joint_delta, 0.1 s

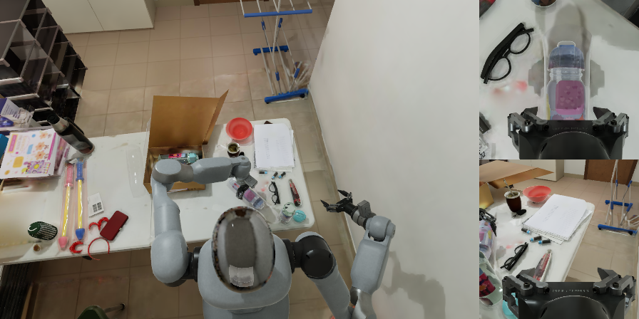R joints -109 63 84 114 14 -27 -66, 297 -448 194, 72 33 -61, 42 -91 -1, 102. L joints -11 -76 83 -81 -12 18 57, 394 -62 33, -11 -15 -98, -66 75 -4, 94. Camera -85 7 1404, 45 -3 -89, -8 -100 -1

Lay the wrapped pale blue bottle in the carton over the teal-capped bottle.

L500500500500500499500496
